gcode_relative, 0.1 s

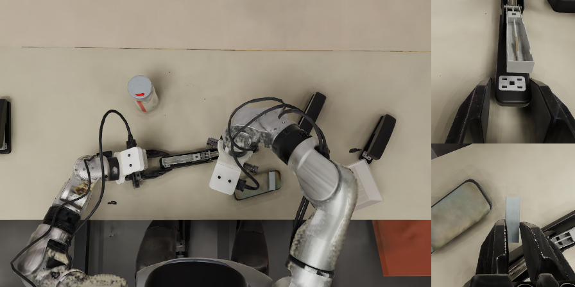R 229 -50 57, -37 11 -92, 30 95 -1, 12. L 243 84 9, 19 -88 -43, -98 -22 1, 29. Camera 153 -2 855, 16 -3 -99, 3 -100 3

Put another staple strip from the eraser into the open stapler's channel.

T1 G91 G1 X2.0 Y6.7 Z1.2 A0.0 B-0.2 C-4.1 S7.4
T2 G91 G1 X0.0 Y0.0 Z0.0 A0.0 B0.0 C0.0 S0.0
